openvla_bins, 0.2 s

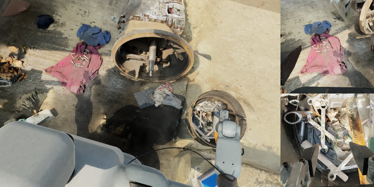R 437 181 1219, 5 2 100, 100 8 -5, 50. L -584 -116 897, 48 -49 73, 81 58 -14, 101. Camera 1389, 0 -24 -97

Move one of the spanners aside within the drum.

120 130 139 117 127 134 79 128 128 128 128 128 128 255
